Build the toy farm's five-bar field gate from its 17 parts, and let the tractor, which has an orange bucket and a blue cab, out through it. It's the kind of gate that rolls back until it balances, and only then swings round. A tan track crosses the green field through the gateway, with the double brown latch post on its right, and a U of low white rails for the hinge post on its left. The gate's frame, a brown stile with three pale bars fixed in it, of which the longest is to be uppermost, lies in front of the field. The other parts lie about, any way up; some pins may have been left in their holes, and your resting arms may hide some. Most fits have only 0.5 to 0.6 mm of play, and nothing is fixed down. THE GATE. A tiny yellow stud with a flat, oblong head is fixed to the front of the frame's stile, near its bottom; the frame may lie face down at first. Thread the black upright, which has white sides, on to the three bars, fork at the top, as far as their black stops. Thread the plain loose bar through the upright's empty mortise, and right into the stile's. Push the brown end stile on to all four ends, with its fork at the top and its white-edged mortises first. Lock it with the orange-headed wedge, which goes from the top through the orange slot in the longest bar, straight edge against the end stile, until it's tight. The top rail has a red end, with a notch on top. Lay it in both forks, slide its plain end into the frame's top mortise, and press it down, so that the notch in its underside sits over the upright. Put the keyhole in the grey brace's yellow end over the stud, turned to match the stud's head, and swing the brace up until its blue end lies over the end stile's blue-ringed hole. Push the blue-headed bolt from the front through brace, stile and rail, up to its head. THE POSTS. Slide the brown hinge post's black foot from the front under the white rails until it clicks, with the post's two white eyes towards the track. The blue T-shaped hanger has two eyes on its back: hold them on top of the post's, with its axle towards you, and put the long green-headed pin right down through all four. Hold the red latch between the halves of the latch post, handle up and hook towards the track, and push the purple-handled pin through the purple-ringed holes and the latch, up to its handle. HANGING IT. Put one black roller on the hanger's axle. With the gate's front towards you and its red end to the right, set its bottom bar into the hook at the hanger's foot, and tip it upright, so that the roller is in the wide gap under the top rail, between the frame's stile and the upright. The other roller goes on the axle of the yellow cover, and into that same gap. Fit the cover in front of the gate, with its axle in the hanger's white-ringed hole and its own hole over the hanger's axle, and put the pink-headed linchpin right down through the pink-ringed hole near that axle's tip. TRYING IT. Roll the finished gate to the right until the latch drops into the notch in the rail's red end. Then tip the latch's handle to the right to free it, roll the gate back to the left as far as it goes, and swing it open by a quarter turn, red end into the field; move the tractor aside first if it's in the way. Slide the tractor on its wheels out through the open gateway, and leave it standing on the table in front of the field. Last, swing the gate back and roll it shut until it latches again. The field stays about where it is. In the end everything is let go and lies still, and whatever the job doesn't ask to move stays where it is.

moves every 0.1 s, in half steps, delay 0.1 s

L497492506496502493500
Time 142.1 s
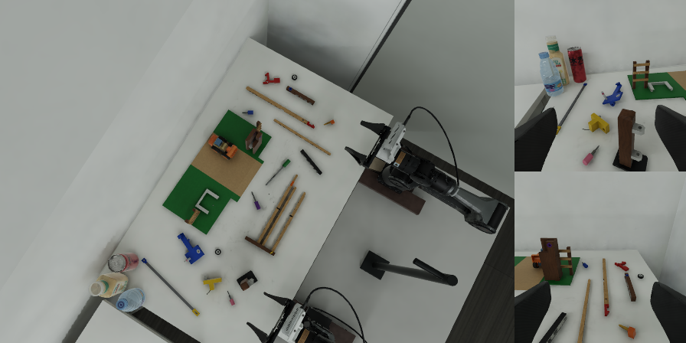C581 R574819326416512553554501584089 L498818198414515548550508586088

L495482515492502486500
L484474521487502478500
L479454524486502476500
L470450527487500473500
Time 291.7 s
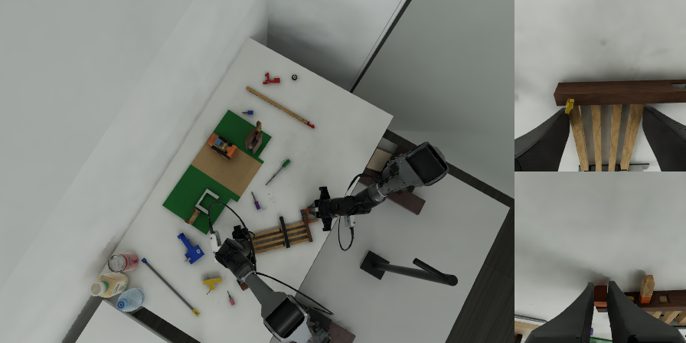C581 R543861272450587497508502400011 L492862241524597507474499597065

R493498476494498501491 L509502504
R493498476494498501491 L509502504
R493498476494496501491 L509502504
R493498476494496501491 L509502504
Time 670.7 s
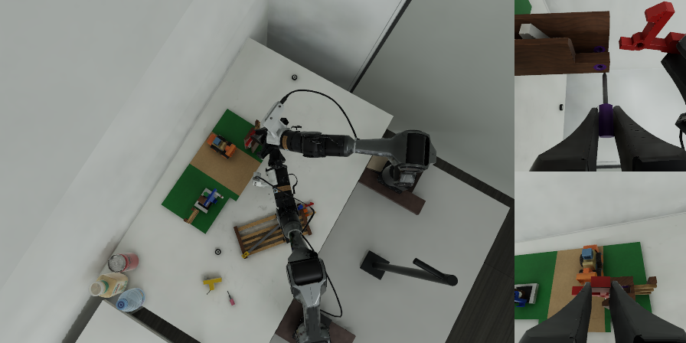C581 R498815324433568530556519581015 L510831324480500598501400500012

L489504497
L489504497
L489504497
L489504497
L491502496
L491502496
L491502496
L492504498
L492504498
L492502498
L492502498
L492502498
L492502498
L492502498
L492502498
L492502498
L497502495
L502504492
L502502492
L507502489
L512502486
L513502487
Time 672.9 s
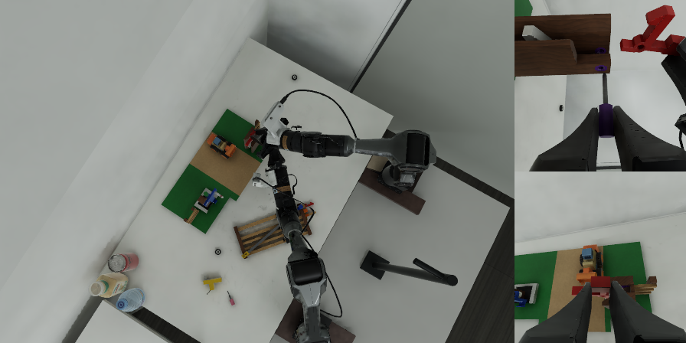C581 R498815324433568530556519581015 L509832323479500598501400500012

L515498494
L517496497
L528496500500506504490
L528494500500506504490
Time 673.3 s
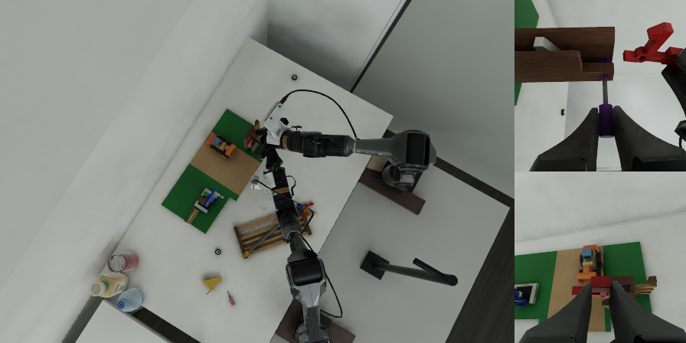C581 R498815324433568530556519581015 L507832322477500597500400500012

L528496500500506504490
L528496500499506503490
L526496501
L523496503
L521496504
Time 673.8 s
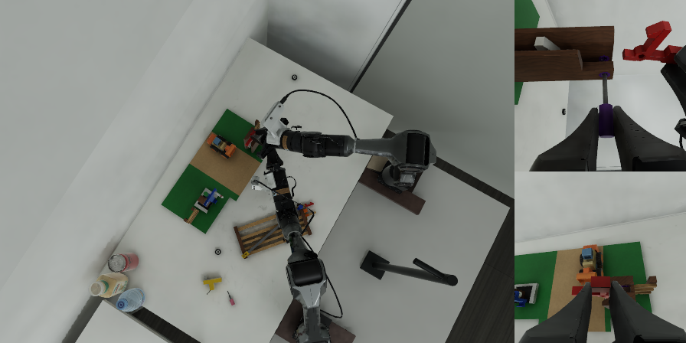C581 R498815324433568530556519581015 L508832321477500597500400500012

L521496504
L516496504
L514496504
L512496505
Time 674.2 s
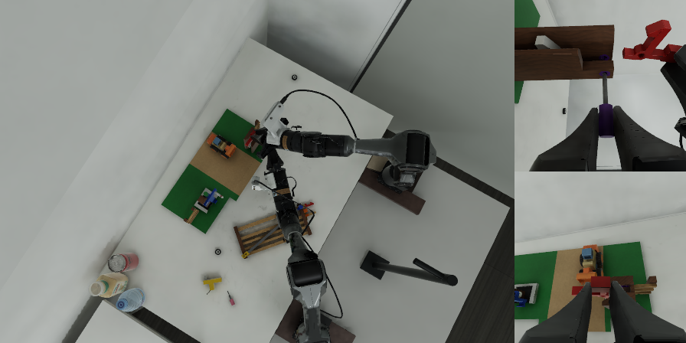C581 R498815324433568530556519581015 L508832321477501597500400501012

L508496502
L505496501
L503496501
hold
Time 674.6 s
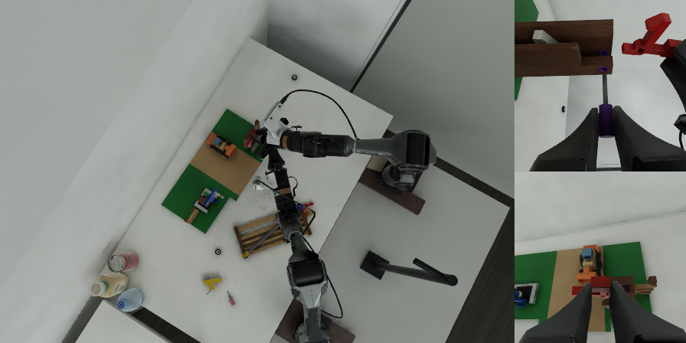C581 R498815324433568530556519581015 L509832322478500597500400500012

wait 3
L504500502
L505500501501498502490
L506500503500494500490
L504502502499490498490
L499502503499486498490
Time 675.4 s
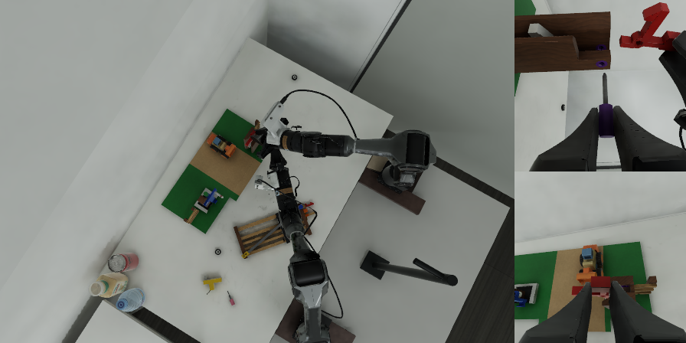C581 R498815324433568530556519581015 L511832322478500597501400500012

L497502502499486498490
L498502504499486498490
L498502504500486496490
L498502504501488497490
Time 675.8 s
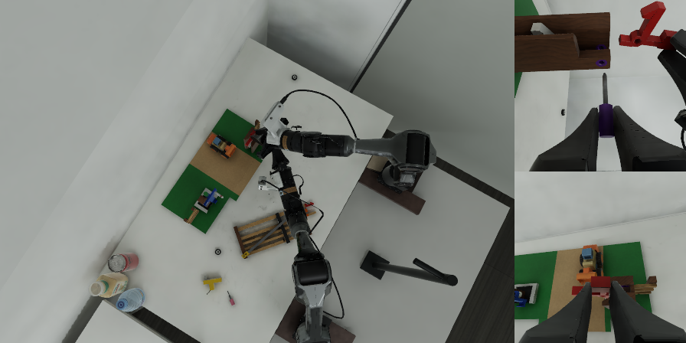C581 R498815324433568530556519581015 L511832322471500596501400501012

L498504504499492498490
L498506504
L498508504
L498508504
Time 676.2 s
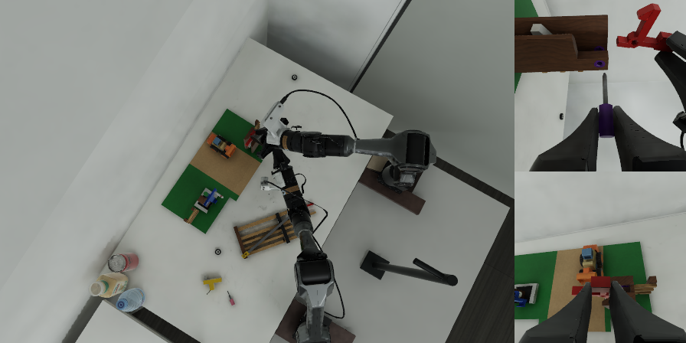C581 R498815324433568530556519581015 L512831322467500595501400500012

L498508504
L499508503
L498508501
L498506501
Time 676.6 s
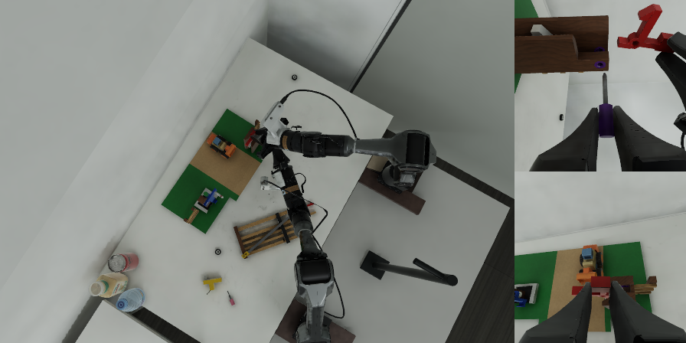C581 R498815324433568530556519581015 L511831322467500594501400500012

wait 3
L497502499
L496504500
L491504501
L489504502
L493502500
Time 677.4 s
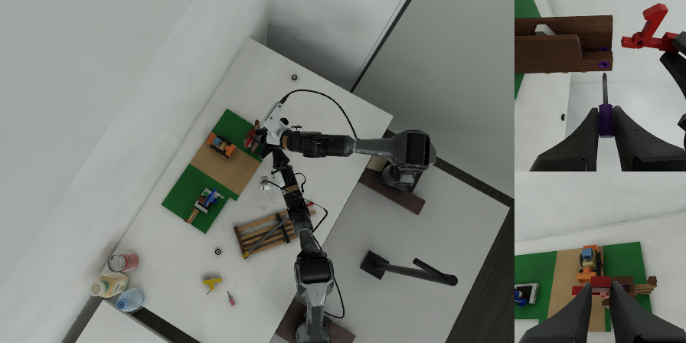C581 R498815324433568530556519581015 L511832322467501594500400501012

L493500500
L496500500
hold
hold
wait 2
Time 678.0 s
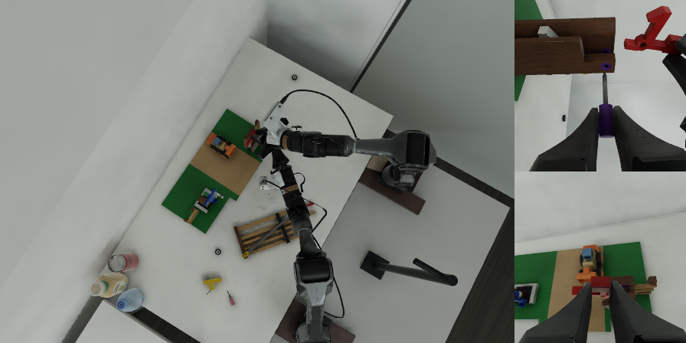C581 R498815324433568530556519581015 L511833322467501594500400501012

hold
hold
hold
hold
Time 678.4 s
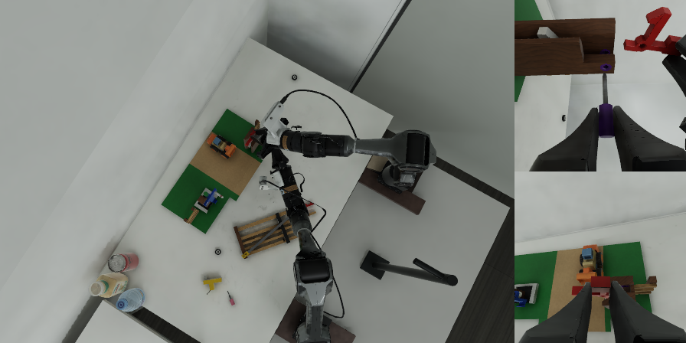C581 R498815324433568530556519581015 L510833322467501594500400501012

L495498499
L490498499
L493498500
L496500500
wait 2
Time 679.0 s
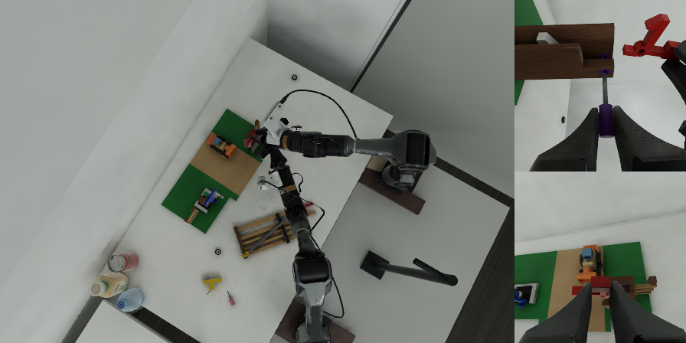C581 R498815324433568530556519581015 L509833322467501594500400501012

hold
hold
L496500500
L492500502
L492500502
L497500502
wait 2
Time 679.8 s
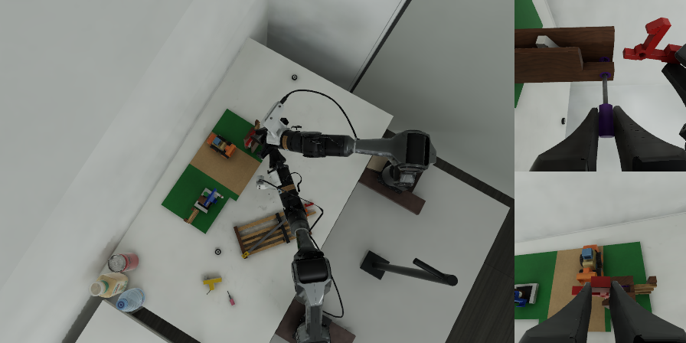C581 R498815324433568530556519581015 L508832323467501594500400501012

hold
L497500502
L493500504
L495500503
L496500500
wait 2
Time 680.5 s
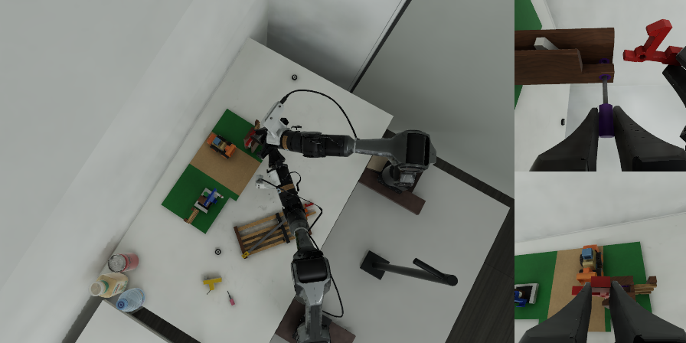C581 R498815324433568530556519581015 L508832323467500594500400501012

L497502502
L495502503
L495502503
L496500500
L497502499
hold
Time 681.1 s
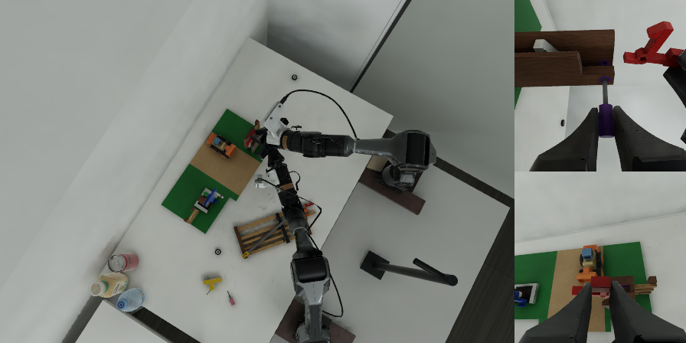C581 R498815324433568530556519581015 L507832324467500594500400500012

hold
R497506499500498500490
R495514499500494500490
R493520500500494500490
R495528503500494500490
R498534508
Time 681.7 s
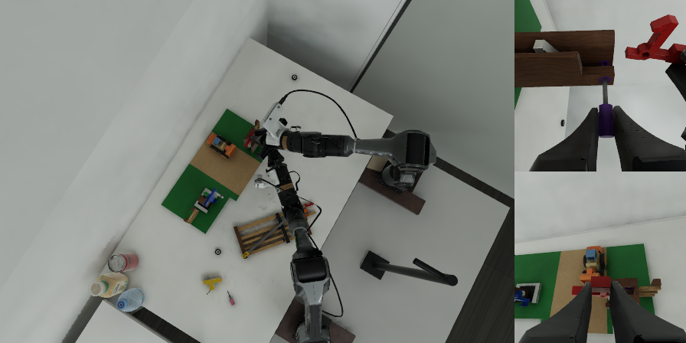C581 R497815323431567528553520582015 L507832324467500595500400500012

R500538512
R500538512
R500534512
R502530511
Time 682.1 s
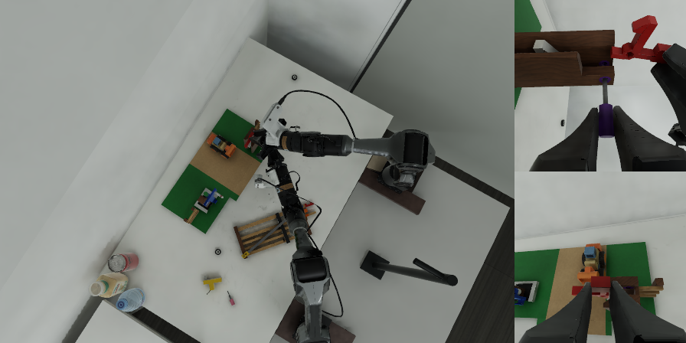C581 R496819324431567527552520583015 L507832324467500595500400500012

R501528509
R502530511
R502530511
R502524511
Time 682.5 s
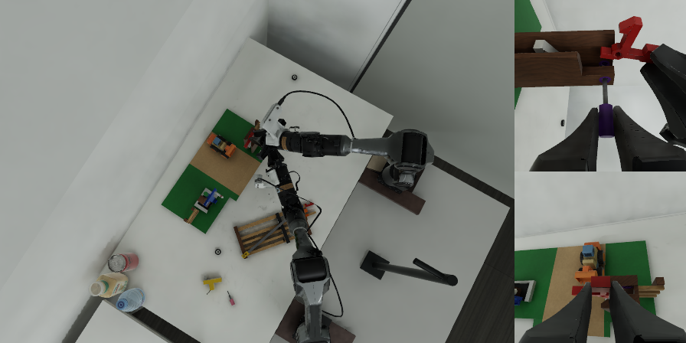C581 R496821324431567527552520583015 L507832324467500595500400500012

R502518508
R502516508
R502514508
R503514505
R503512505
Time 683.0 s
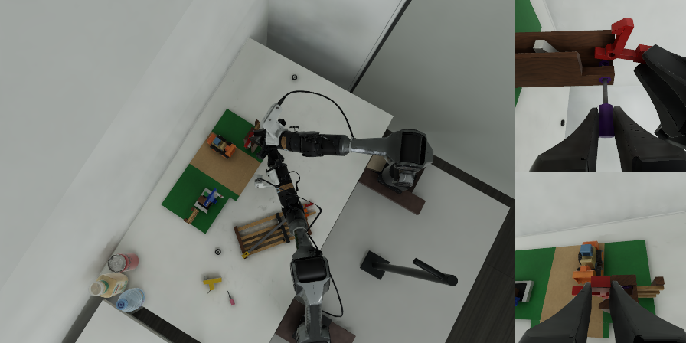C581 R496823325431567527552520583015 L507832324467500595500400500012

R502508503
R501504502
hold
hold
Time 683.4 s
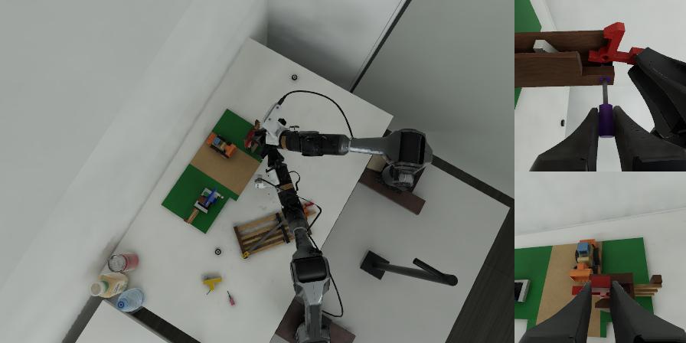C581 R497824325432568527553519583015 L507832324467500595500400500012

hold
R499502503
R500502507
R500502504
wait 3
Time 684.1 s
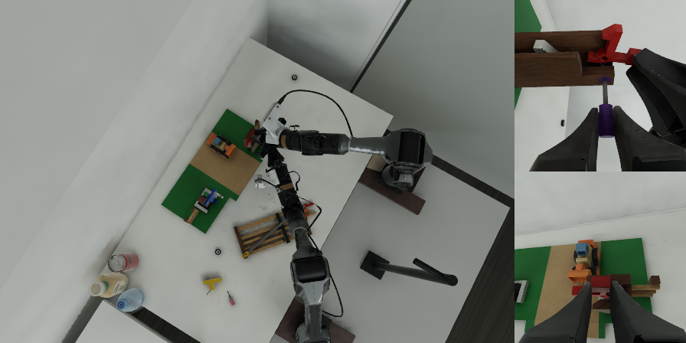C581 R497824326432568528553519583015 L507832324467500595500400500012

R502500503
R504500507
R505500509
R506498510
R506496506
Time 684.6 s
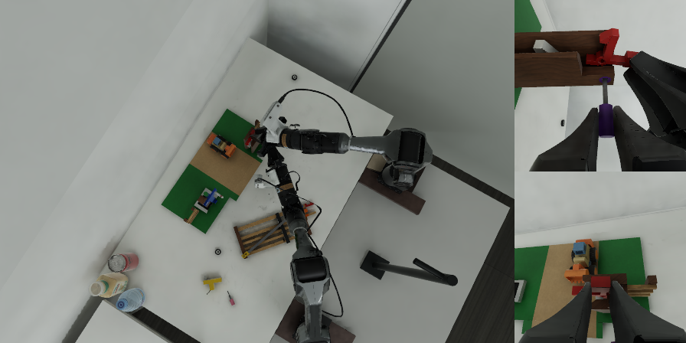C581 R497825327432568527553519583015 L507832324467500595500400500012

R504496502
R502492499
R499492498
R499492498
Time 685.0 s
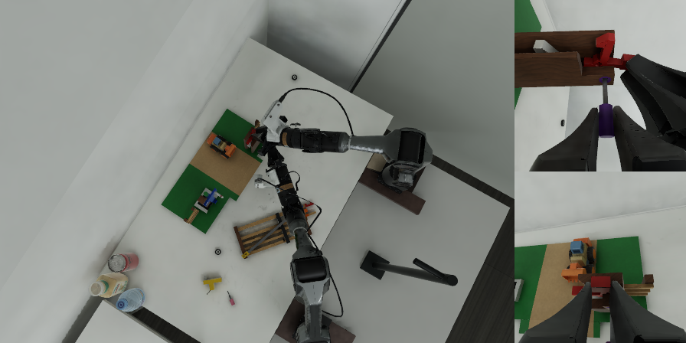C581 R498825328432569527553519583015 L507832324467500595500400500012

R499492498
R499492498
R499492498
R500492500
R500494500
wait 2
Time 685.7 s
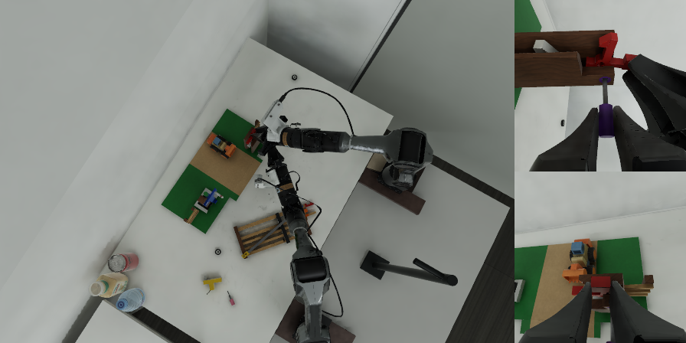C581 R498825328432568527553519583015 L507832324467500595500400500012

hold
R501498502
R502498503
R502500503
R502502503
R502504503
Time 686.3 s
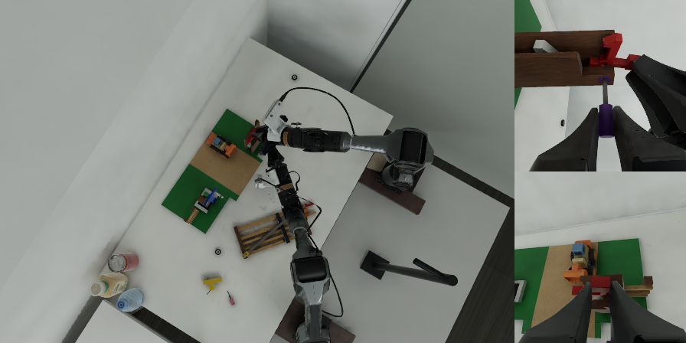C581 R498824328432568527552520583015 L507832324467500595500400500012

R502506503
R501506502
R501506502
R501504502
R501504502
R500504500
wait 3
R501502502
R503502505
R504502507
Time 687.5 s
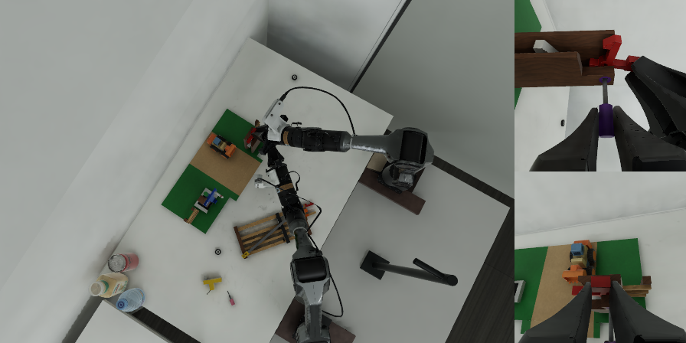C581 R498824328432568527553520583015 L507832324467500595500400500012

R505502509
R504500507
R504500507
R503498505
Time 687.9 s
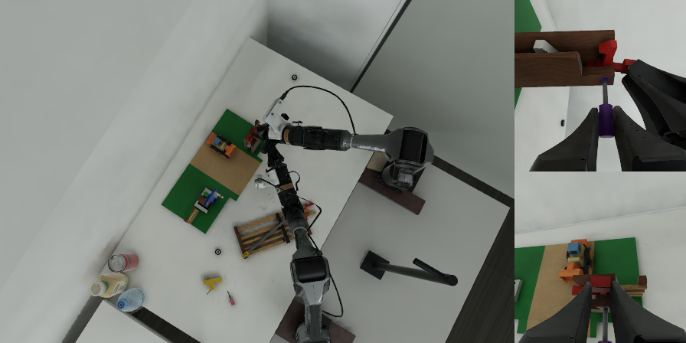C581 R499825329432568527553519583015 L507832324467500595500400500012

R502496503
R501494502
R500494500
R500494500
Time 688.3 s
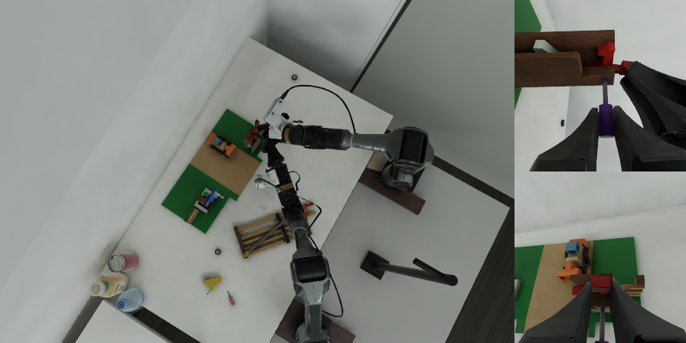C581 R499825330432568527553519583015 L507832324467500595500400500012

R500494500
R500494500
R500496500
hold
hold
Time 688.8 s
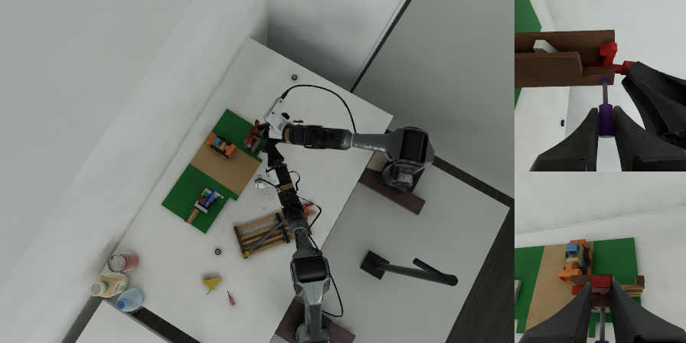C581 R499825330432568527553520583015 L507832324467500595500400500012

hold
hold
R499498498
R499496498
R499496498
R499496498
R499496498
R499496498
R499496498
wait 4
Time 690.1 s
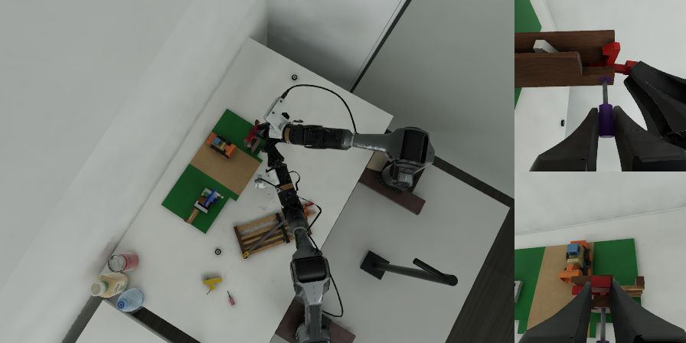C581 R499824330432568527553520583015 L507832324467500595500400500012

hold
L498500501
L495498503
L494500506
L491500505
L488500507
L489500509
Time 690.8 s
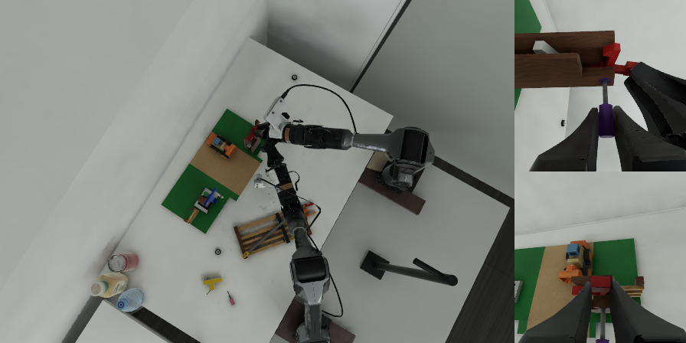C581 R499824330432568527553520583015 L507832324468501595500400501012

L488498507
L489498504
L490498503
L492498502
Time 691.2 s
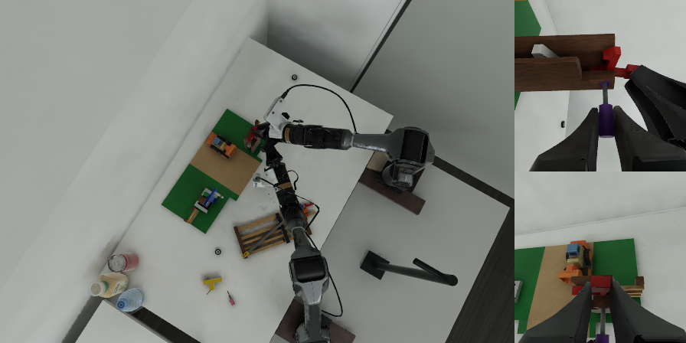C581 R499824330432568527553520583015 L506832324468501595500400501012

L492498502
L493498504
L495500503
hold
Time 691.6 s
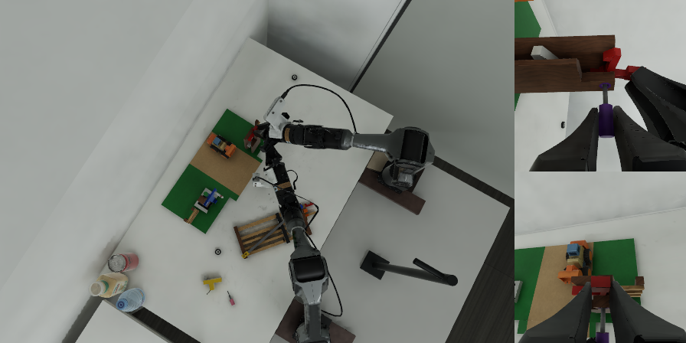C581 R499824330432568527553520583015 L505832325468501595500400501012

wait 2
R500500500500502500514 L495498503
R500500500500502500505 L493498504
L491498505
L493500504
